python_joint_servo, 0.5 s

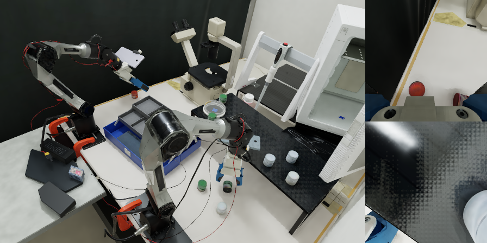R joints -13 83 -53 4 50 89, 285 -324 49, 17 7 -98, 61 -79 5, 58. L joints 12 65 -37 6 28 132, 314 358 75, 64 10 -76, 22 -97 5, 60. Camera -255 -626 849, 50 54 -67, 77 -63 7
right.servo_j([-0.222, 1.453, -0.927, 0.068, 0.873, 1.548])
right.gripper.move(0.058)
left.servo_j([0.215, 1.130, -0.639, 0.111, 0.482, 2.305])
left.gripper.move(0.060)

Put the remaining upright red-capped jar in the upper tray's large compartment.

right.gripper.move(0.059)
left.servo_j([0.278, 1.139, -0.599, 0.124, 0.413, 2.295])
left.gripper.move(0.061)
